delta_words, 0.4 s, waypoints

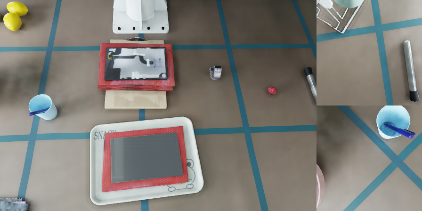R -518 617 225, -2 100 0, 72 2 -69, 88. L 821 572 435, 2 100 5, -99 2 12, 88. Camera 799, 4 91 41, 100 -5 0

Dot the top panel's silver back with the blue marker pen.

R right 136 down 8 away 11 ccw 38 tipright 1
